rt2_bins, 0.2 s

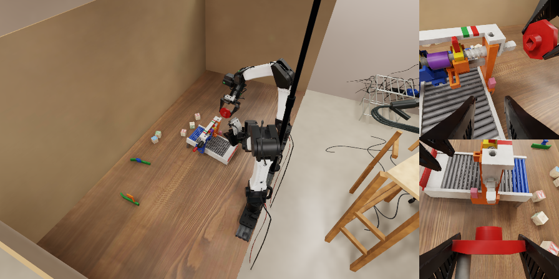R 338 -187 143, 18 68 -71, 98 -3 22, 68. L 265 -55 127, 84 -39 -38, -40 -91 5, 32. Camera -65 832 1046, 31 -62 -72, -90 -44 0

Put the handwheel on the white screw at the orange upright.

0 127 131 127 128 128 128 180 128 128 128 128 128 128 162
